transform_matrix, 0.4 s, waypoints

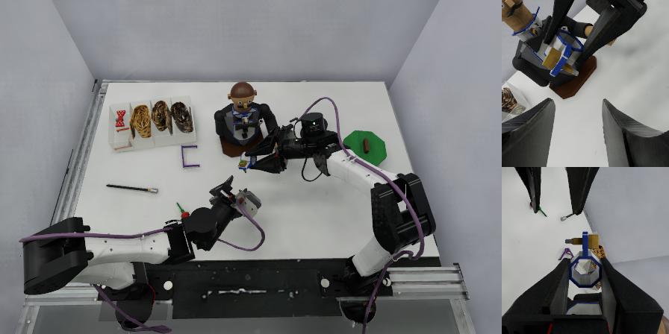R 302 -16 194, 15 93 -34, 40 26 88, 36. L 224 23 185, 84 -54 -3, -49 -73 -48, 46. Camera -170 17 962, 50 -3 -87, -2 -100 3
right matrix: -0.906 0.396 0.153 0.302 0.270 0.261 0.927 -0.016 0.327 0.881 -0.343 0.194; gripper: 0.036
left matrix: -0.233 -0.486 0.842 0.224 -0.420 -0.731 -0.538 0.023 0.877 -0.479 -0.034 0.185; gripper: 0.046

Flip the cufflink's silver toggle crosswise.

right matrix: -0.904 0.399 0.156 0.302 0.273 0.256 0.927 -0.016 0.329 0.881 -0.341 0.194; gripper: 0.000
left matrix: -0.089 -0.454 0.887 0.232 -0.081 -0.884 -0.461 0.025 0.993 -0.113 0.042 0.181; gripper: 0.048
